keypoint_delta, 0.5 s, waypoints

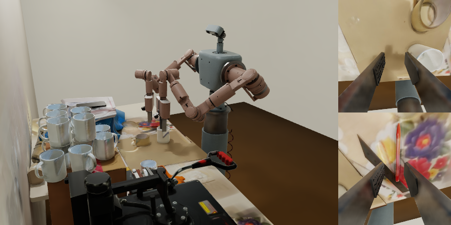R -136 791 2019, 1 100 0, 5 0 100, 35. L -37 718 1689, -1 100 0, -31 0 95, 38. Camera 858, 0 34 94, 100 0 0

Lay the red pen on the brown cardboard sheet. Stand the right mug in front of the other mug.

R502501502498500494499500503 L514499560500500504502500495
